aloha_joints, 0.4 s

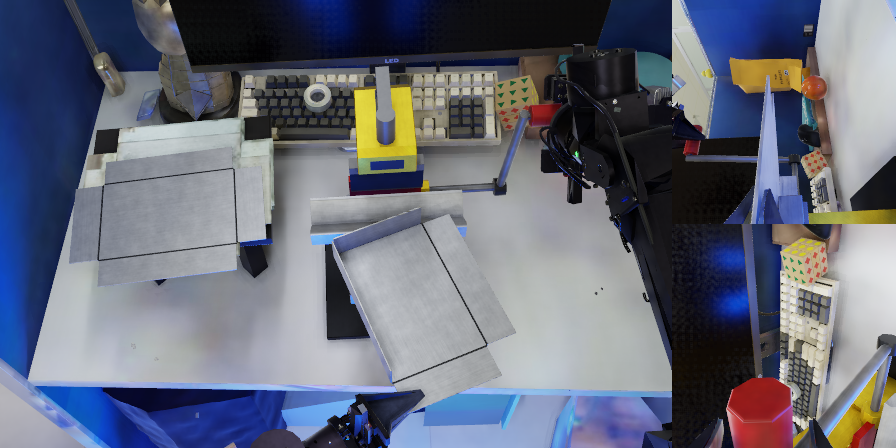R joints 11 120 139 -57 7 97, 561 -219 319, 77 1 -64, -64 0 -77, 40. L joints -46 102 28 73 14 93, 282 -37 153, 51 -86 -2, -1 2 -100, 2. Camera 3 3 1011, 52 5 -85, -2 -100 -7
[-0.802, 1.783, 0.491, 1.276, 0.245, 1.618, 0.02, 0.194, 2.095, 2.426, -0.997, 0.123, 1.688, 0.46]

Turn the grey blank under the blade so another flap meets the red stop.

[-1.129, 1.972, 0.790, 1.208, -0.605, 1.611, 0.00, 0.194, 2.095, 2.426, -0.997, 0.123, 1.688, 0.46]
